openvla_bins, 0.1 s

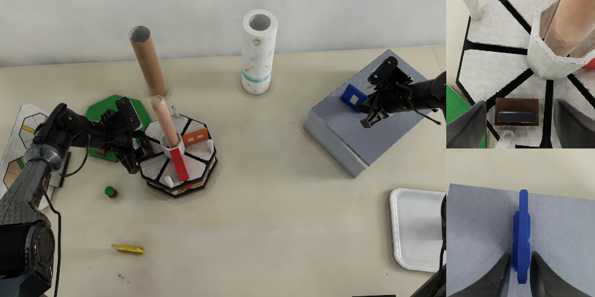R 341 -107 825, -35 -1 94, 71 -66 26, 16. L -190 -11 816, 49 11 86, 46 81 -37, 57. Camera 865, -2 -39 -92

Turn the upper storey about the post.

127 128 128 129 127 128 37 128 128 128 128 128 128 146
